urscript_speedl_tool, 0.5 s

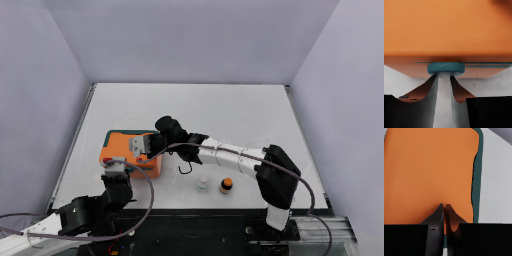R -170 668 372, -88 45 18, -11 -55 83, 0. L -233 708 271, -1 36 93, 100 3 0, 15. Camera 839, 1 83 56, 100 -2 0

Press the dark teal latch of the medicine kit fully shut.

speedl(in_tool([0.000, 0.000, -0.001, 0.00, 0.00, 0.00]), a=5) # right
rq_move(255) # right
speedl(in_tool([-0.001, 0.000, 0.000, -0.01, 0.00, 0.00]), a=5) # left
rq_move(215) # left
